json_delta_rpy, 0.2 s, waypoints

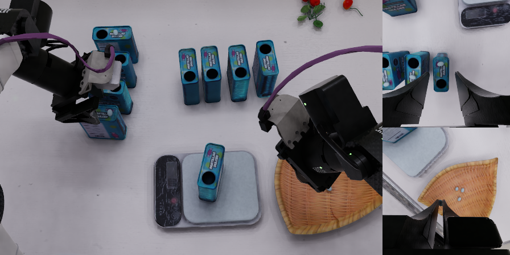R 226 -138 125, 22 35 -91, 78 -62 -5, 8. L 345 228 132, -2 -64 -77, -100 2 1, 53. Camera 1 13 855, 39 5 -92, 4 -100 -4

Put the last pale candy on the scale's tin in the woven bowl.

{"right": {"position": {"x": 23.3, "y": -32.8, "z": -37.9}, "rotation": {"roll": 3.3, "pitch": -6.5, "yaw": -8.7}, "grip": 0.03}, "left": {"position": {"x": 0.0, "y": -0.1, "z": 0.1}, "grip": 0.59}}
